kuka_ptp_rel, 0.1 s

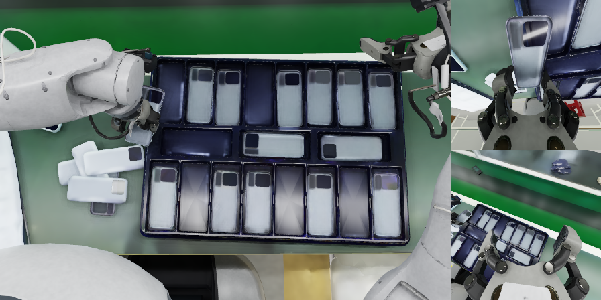R joints -77 -46 124 -106 -22 -28 80, 456 -442 329, 76 32 -57, 39 -92 0, 121. L joints 12 -79 4 -79 -1 54 -69, 370 2 81, -4 1 -100, -23 -97 0, 52. Camera 151 -196 900, 19 3 -98, 0 -100 -3

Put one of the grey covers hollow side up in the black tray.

L: PTP_REL {A1 0.06, A2 -0.94, A3 -0.35, A4 1.57, A5 -0.30, A6 -0.08, A7 0.16}
L: GRIP(41.8)
